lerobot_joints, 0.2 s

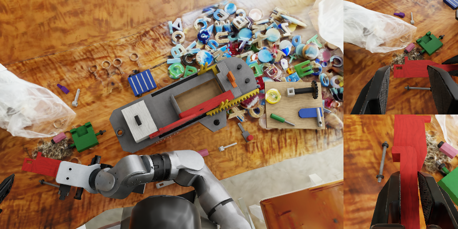R joints -87 18 46 8 90 63 -44, 135 252 75, 13 78 -61, 99 -16 0, 17. L joints 83 64 123 -7 -55 63 -79, 124 354 205, 72 -13 -68, -20 -98 -2, 39. Camera 117 -2 846, 23 1 -97, 4 -100 0
{"right_j1.pos": -87.1, "right_j2.pos": 18.4, "right_j3.pos": 46.2, "right_j4.pos": 7.6, "right_j5.pos": 89.9, "right_j6.pos": 63.0, "right_j7.pos": -43.9, "right_grip.pos": 21, "left_j1.pos": 82.9, "left_j2.pos": 63.6, "left_j3.pos": 123.4, "left_j4.pos": -7.2, "left_j5.pos": -55.4, "left_j6.pos": 62.8, "left_j7.pos": -78.5, "left_grip.pos": 47}

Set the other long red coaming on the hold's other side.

{"right_j1.pos": -88.6, "right_j2.pos": 17.3, "right_j3.pos": 43.2, "right_j4.pos": 6.5, "right_j5.pos": 92.1, "right_j6.pos": 64.0, "right_j7.pos": -45.5, "right_grip.pos": 0, "left_j1.pos": 82.9, "left_j2.pos": 63.6, "left_j3.pos": 123.4, "left_j4.pos": -7.2, "left_j5.pos": -55.4, "left_j6.pos": 62.8, "left_j7.pos": -78.5, "left_grip.pos": 47}
